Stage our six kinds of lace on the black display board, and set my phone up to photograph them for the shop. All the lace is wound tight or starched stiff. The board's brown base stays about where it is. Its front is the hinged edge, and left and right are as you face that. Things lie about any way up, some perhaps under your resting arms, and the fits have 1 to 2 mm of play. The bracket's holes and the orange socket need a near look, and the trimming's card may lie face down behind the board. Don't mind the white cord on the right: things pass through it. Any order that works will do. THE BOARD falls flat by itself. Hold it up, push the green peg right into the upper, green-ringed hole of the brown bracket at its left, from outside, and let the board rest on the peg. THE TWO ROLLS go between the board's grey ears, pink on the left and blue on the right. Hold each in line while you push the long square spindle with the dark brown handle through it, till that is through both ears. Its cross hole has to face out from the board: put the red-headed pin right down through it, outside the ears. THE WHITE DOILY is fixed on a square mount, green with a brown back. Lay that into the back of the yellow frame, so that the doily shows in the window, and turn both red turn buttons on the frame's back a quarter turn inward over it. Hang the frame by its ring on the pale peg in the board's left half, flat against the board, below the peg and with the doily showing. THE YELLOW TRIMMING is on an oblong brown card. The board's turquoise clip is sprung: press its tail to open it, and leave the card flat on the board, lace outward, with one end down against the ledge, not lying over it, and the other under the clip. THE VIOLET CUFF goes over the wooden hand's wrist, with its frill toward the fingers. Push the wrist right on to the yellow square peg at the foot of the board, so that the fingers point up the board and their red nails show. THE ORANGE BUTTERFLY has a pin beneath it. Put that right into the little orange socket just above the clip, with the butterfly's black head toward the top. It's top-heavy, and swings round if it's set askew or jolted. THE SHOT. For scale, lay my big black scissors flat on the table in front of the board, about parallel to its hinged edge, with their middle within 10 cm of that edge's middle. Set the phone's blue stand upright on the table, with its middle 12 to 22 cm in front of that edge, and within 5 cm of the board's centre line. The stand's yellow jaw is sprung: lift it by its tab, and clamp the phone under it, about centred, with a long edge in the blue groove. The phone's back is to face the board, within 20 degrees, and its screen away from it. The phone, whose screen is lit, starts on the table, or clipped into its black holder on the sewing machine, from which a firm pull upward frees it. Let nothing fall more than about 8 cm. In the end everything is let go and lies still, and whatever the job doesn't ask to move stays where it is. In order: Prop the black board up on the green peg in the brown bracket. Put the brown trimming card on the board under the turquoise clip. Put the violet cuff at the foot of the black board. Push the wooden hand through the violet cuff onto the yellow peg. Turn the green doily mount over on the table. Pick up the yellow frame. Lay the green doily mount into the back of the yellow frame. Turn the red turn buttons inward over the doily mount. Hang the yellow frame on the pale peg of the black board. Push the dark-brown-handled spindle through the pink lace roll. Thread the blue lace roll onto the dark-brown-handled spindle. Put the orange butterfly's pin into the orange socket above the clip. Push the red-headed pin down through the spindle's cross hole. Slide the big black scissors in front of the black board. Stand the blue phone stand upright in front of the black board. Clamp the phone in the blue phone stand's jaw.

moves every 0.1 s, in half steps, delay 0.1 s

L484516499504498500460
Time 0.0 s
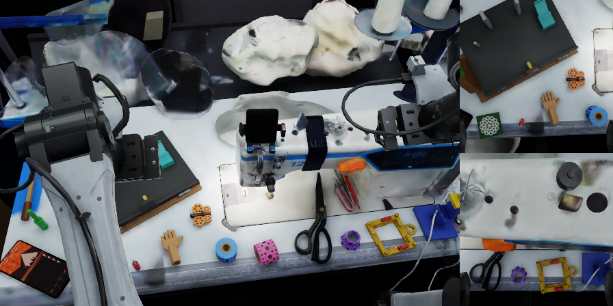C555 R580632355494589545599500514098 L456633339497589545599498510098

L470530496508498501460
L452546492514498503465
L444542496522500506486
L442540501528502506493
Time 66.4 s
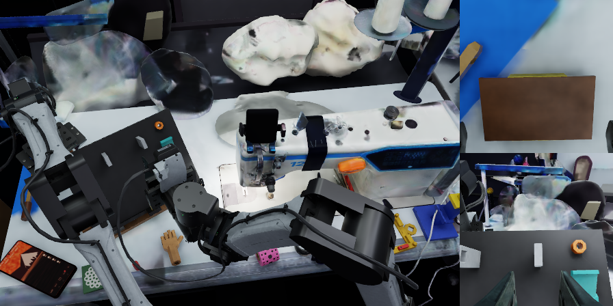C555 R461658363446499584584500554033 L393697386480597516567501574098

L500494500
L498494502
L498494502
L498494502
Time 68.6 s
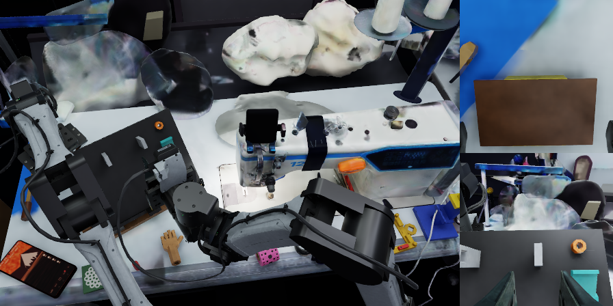C555 R461658363446499584584500554033 L393698386480597516567501575098

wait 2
L500504500
L500508502
L498514502
L496520504
L496524504
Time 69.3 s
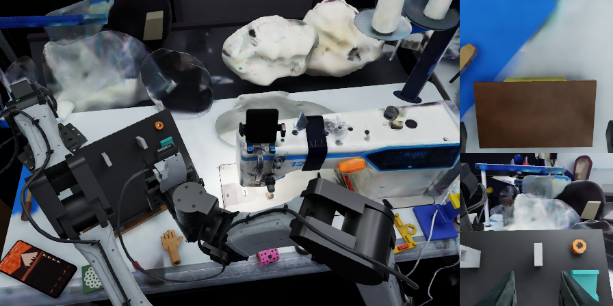C555 R461658363446499584584500554033 L392699386480597516567501575098

L496526504
L496522504
L496520504502500500500
L496514504
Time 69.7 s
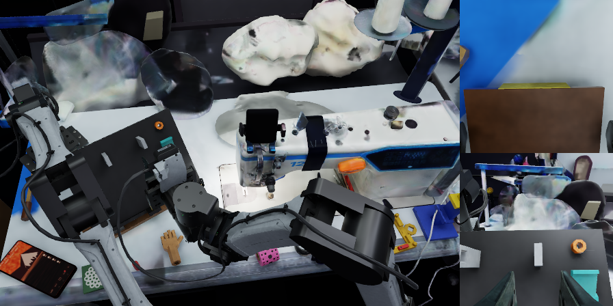C555 R461658363446499584584500554033 L392702387480597516567501575098

L496510502
L494498504
L496498504
L496498502
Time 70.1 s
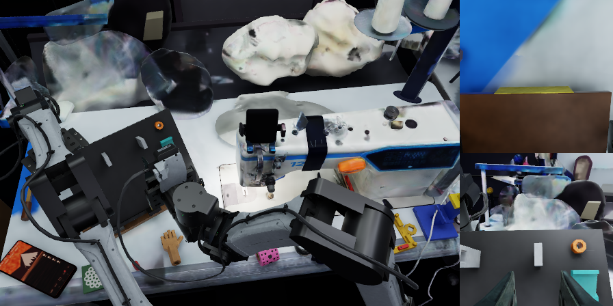C555 R461658363446499584584500554033 L392704387480597516567501575098

hold
hold
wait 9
L500498502500500502478
L500498502500500502478
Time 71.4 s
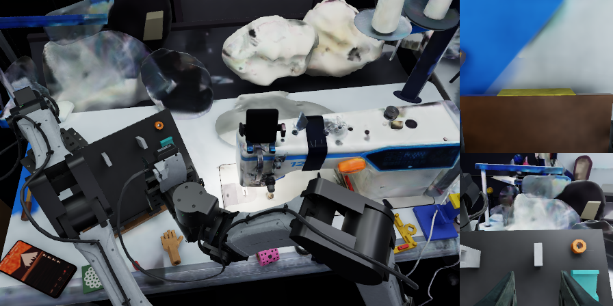C555 R461658363446499584584500554033 L392704387480597516566501575093

L500498502500500502488
L500498502500500500488
L502498502500500500488
hold
hold
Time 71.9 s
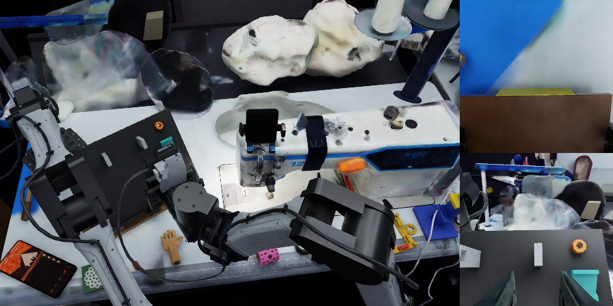C555 R461658363446499584584500554033 L391704387480597517566501575089

hold
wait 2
R511490493496496504540 L504492498
R519478485491492509540 L504482496
R538456475484486519531 L506468494
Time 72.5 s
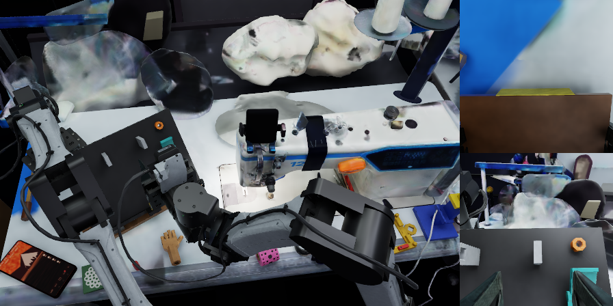C555 R462659363445501584584499555062 L392703387480597516566501575089

R547422466479482532511 L509462493
R540420471483484533506 L509466491
R545424469481482535500 L515440485
R551442466475478532500 L522412480504500500490
